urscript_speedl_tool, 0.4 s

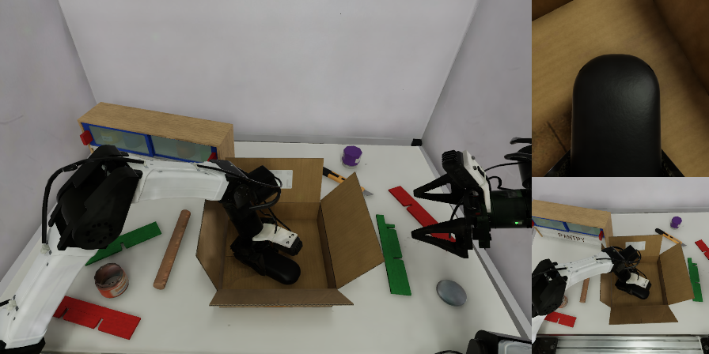R 266 404 365, -85 42 31, -35 -1 -94, 95. L 17 655 432, 41 88 -26, -49 -4 -87, 60. Camera 678, 1 67 74, 100 -2 0

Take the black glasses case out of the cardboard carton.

speedl(in_tool([0.000, 0.000, 0.000, 0.00, 0.00, 0.00]), a=5) # right
rq_move(0) # right
speedl(in_tool([0.086, -0.049, -0.144, 0.25, 0.17, 0.17]), a=5) # left
rq_move(127) # left
